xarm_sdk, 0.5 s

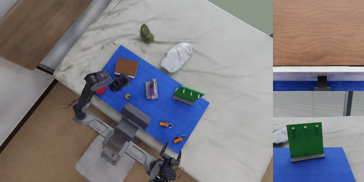R 147 -336 265, 90 1 -44, 0 -100 -2, 95. L 380 244 70, 51 18 -84, 35 -94 1, 40. Camera 208 -14 1204, 13 9 -99, 55 -83 -1
right.set_servo_cartesian([147.1, -336.3, 265.2, -177.5, -64.2, -2.4])
right.set_gripper_position(850)
left.set_servo_cartesian([379.5, 244.2, 70.1, 179.4, -32.8, 21.1])
left.set_gripper_position(360)

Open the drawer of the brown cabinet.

left.set_servo_cartesian([385.3, 246.5, 55.8, 179.9, -32.3, 20.6])
left.set_gripper_position(357)
